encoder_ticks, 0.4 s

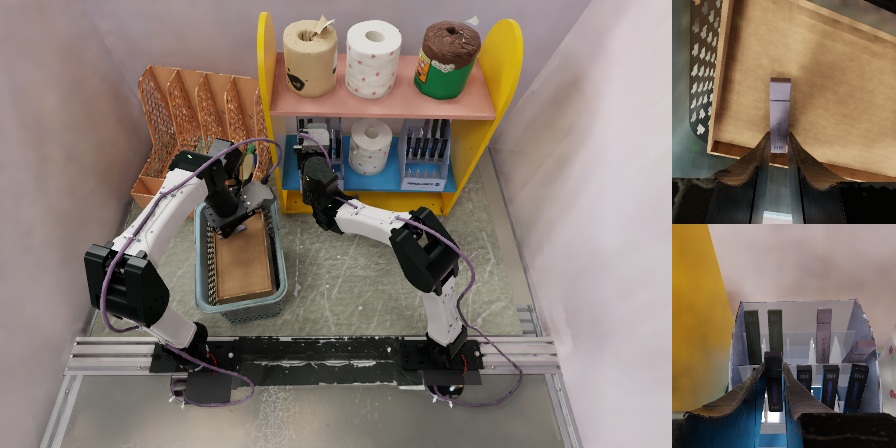R joints 46 117 81 44 42 -4, 484 25 255, 99 6 11, 6 -100 -2, 13. L joints -18 90 83 -76 7 44, 265 229 165, 8 -15 -99, -88 -47 0, 13. Camera -178 -8 951, 51 -3 -86, -1 -100 3
2567,3378,2972,2544,2521,2001,13,1847,3073,2993,1183,2126,2554,13

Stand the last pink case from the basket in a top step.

2567,3392,2959,2539,2518,2003,0,1850,3012,3006,1184,2131,2556,0
